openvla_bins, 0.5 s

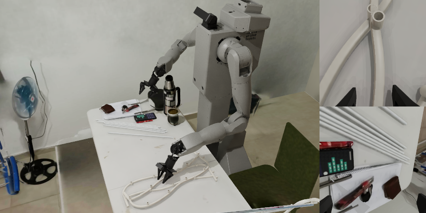R -106 -86 2209, -50 81 31, -79 -28 -54, 89. L 10 445 1827, -45 89 6, -71 -40 58, 38. Camera 1421, 0 -83 -56

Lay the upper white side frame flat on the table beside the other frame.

128 128 128 128 128 128 253 129 129 130 127 128 127 0
